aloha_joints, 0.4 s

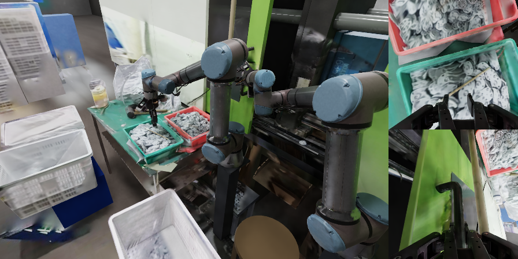R joints 160 -71 98 -186 -101 5, 194 440 399, 51 79 -35, -84 54 0, 19. L joints 193 -88 118 -120 -89 -58, -234 723 143, -2 1 -100, -32 -95 -1, 38. Camera -730 -274 823, 52 65 -56, 78 -63 0
[3.367, -1.542, 2.052, -2.093, -1.560, -1.008, 0.44, 2.786, -1.236, 1.717, -3.252, -1.770, 0.092, 0.22]

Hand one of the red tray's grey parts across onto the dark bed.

[3.378, -1.533, 2.020, -2.050, -1.577, -1.213, 0.43, 2.785, -1.235, 1.714, -3.251, -1.770, 0.092, 0.48]
